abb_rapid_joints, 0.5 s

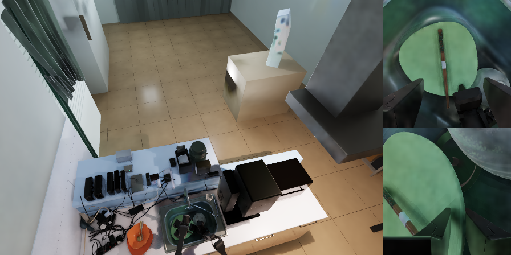R joints 19 147 77 22 -14 56, 492 -34 -136, 53 44 -72, -32 -69 -65, 9. L joints -24 124 113 -59 -13 -64, 472 77 117, 40 7 -91, 62 -75 22, 55. Camera -65 126 2064, 64 -16 -75, -25 -97 0
T_ROB_R: MoveAbsJ [19.0,146.6,76.5,21.9,-14.1,56.0], vmax, fine, tool0;
T_ROB_R: g_MoveTo 8.6;
T_ROB_L: MoveAbsJ [-24.2,123.6,113.4,-59.1,-12.9,-64.0], vmax, fine, tool0;
T_ROB_L: g_MoveTo 54.6;

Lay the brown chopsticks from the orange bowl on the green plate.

T_ROB_R: MoveAbsJ [19.6,148.0,77.9,19.1,-11.7,54.9], vmax, fine, tool0;
T_ROB_R: g_MoveTo 0.0;
T_ROB_L: g_MoveTo 55.8;
